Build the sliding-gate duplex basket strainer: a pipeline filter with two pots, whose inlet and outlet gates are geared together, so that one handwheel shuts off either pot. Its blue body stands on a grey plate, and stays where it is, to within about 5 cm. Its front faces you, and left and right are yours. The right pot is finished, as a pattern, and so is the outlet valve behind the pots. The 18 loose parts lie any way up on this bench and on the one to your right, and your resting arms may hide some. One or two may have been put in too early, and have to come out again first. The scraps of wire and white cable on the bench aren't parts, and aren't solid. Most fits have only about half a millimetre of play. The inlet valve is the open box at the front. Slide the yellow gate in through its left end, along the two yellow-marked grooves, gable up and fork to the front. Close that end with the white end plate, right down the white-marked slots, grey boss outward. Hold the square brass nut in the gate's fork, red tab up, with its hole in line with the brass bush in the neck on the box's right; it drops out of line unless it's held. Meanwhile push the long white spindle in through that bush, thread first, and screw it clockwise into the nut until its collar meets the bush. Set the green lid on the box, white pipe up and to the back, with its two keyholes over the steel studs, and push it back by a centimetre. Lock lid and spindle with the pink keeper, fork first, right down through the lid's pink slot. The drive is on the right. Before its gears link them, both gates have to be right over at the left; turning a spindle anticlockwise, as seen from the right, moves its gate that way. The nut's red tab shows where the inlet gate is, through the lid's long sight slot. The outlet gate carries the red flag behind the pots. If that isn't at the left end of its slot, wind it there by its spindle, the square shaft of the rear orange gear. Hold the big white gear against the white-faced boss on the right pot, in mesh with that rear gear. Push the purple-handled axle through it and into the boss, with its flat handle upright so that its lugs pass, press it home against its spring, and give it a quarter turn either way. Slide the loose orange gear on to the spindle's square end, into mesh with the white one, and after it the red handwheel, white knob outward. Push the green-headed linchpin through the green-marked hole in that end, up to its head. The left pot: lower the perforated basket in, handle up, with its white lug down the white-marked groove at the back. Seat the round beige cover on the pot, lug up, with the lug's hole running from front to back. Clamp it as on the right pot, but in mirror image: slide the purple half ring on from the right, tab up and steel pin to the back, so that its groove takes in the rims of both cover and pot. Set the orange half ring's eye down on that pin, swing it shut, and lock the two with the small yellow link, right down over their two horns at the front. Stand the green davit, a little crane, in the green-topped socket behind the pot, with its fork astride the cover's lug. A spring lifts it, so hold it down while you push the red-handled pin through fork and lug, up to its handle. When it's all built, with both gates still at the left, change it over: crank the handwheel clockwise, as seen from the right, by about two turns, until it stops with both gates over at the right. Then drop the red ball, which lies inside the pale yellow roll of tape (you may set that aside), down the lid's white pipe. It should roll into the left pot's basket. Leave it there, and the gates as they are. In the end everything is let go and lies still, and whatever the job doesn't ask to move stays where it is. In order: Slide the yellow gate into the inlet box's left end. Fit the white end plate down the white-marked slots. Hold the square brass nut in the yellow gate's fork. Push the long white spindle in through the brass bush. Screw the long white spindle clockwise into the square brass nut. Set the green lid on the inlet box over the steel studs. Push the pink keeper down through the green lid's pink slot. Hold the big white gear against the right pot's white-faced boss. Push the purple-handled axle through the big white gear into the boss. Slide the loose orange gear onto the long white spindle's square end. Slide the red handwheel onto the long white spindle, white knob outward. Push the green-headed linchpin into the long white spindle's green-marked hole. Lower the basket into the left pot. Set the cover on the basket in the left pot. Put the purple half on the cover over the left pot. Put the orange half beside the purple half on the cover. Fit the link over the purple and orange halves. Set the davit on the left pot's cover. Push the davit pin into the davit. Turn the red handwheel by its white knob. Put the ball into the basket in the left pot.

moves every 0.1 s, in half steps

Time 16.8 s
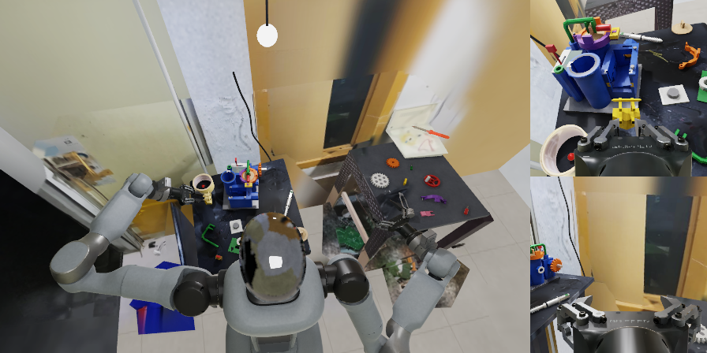C557 R608756384457524587589497545102e590773253 L424779403564574521512517402024e358696303

L522540497520546550490e517452556
L516538502522550552490e523448558
L517530504524554552490e527446559
L516524512526558553490e533446561
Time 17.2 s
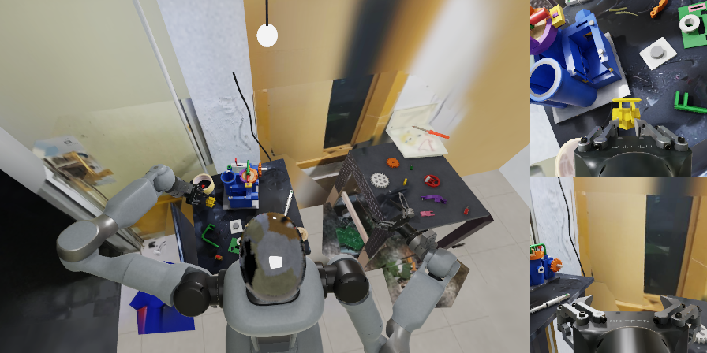C557 R608756384457524587589497545102e590773253 L425787405537591517466530411024e363686315

L520514516526560551490e537446560
L526506517526562547490e541446558
L530502517523564544490e544448553
L536498516521564540490e546450551
